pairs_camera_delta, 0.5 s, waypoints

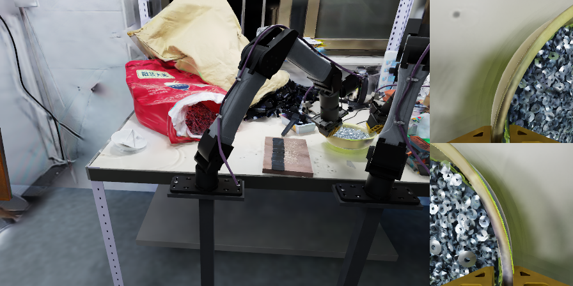R 563 -44 1065, -31 71 63, 95 26 17, 6. L 399 -35 1037, 27 65 71, 84 -52 15, 6. Camera 521, 0 -88 -47

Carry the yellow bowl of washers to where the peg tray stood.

R: position x=-12 y=+16 z=+24 rotation rx=+2.3 ry=-3.8 rz=+4.8 grip=-6 | L: position x=-5 y=+25 z=+13 rotation rx=+2.4 ry=-3.0 rz=+1.4 grip=-6
